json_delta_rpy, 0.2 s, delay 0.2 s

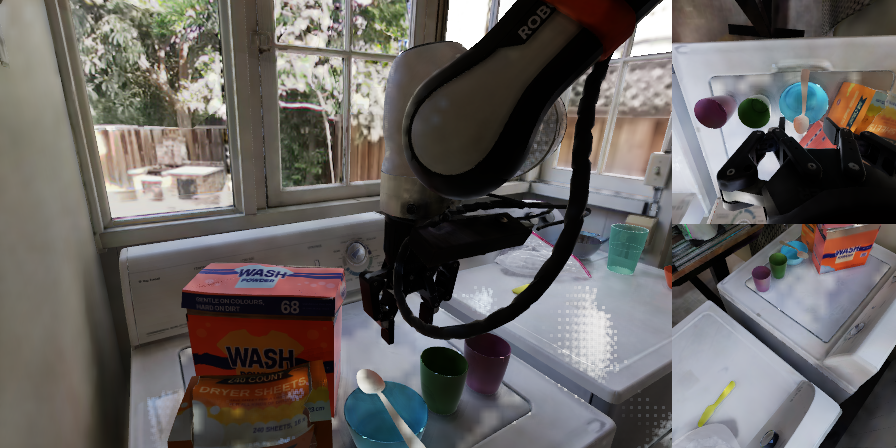R 385 188 185, 1 -1 -100, -6 100 -1, 55. Camera 34 437 465, 88 -36 -30, -38 -93 1

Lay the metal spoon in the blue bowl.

{"arm": {"position": {"x": 0.4, "y": 0.2, "z": -0.5}, "rotation": {"roll": 0.0, "pitch": -0.1, "yaw": 0.2}}}
